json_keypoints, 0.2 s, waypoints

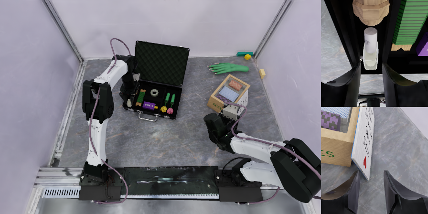R 258 -314 79, 72 -64 -26, -58 -77 27, 36. L 390 213 49, -8 3 -100, -24 -97 -1, 31. Camera -112 15 859, 49 3 -87, 1 -100 -3
{"right": {"points": [171.8, -237.4, 109.9, 274.7, -292.9, 71.1, 242.3, -335.5, 86.1]}, "left": {"points": [399.6, 209.9, 168.2, 383.9, 188.1, 48.5, 396.0, 237.9, 48.8]}}

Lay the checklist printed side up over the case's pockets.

{"right": {"points": [182.9, -238.5, 110.2, 288.3, -288.5, 70.6, 257.1, -333.2, 83.6]}, "left": {"points": [400.3, 209.2, 195.7, 386.3, 188.4, 75.7, 398.6, 236.9, 76.3]}}
